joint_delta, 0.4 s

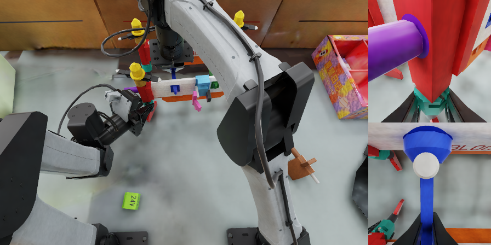R joints 29 135 139 -81 6 23, 447 29 152, 25 2 -97, 9 -100 0, 10. L joints 5 106 22 66 43 13, 373 112 82, 74 -63 -22, -65 -76 -1, 30. Camera 80 6 553, 43 -1 -90, -3 -100 0

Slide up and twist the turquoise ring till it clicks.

R500500500500501498490 L417464446547284433470
